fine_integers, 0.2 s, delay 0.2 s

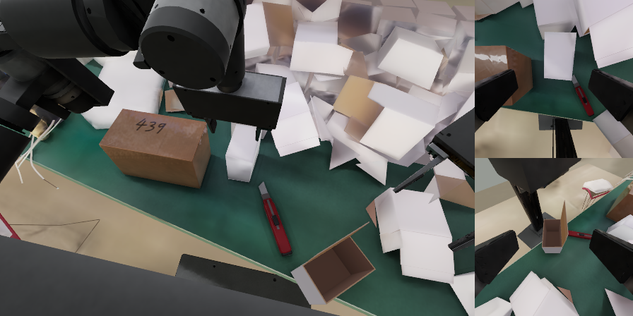R 313 -233 252, -48 58 -66, 77 64 0, 86. L 449 77 202, 27 -1 -96, -1 -100 0, 86. Base. Head 12 58. Camera 150 17 562, 54 10 -84, 20 -98 1
31319,-23255,25187,-9951,-21160,-4518,8600,44875,7744,20236,31058,-220,4336,8600,0,0,0,2082,10125

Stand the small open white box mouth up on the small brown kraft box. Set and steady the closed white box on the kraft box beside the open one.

30912,-23269,22731,-9893,-21140,-4416,8600,45014,7508,19059,31063,-351,4399,8600,4,-4,5,2065,10117
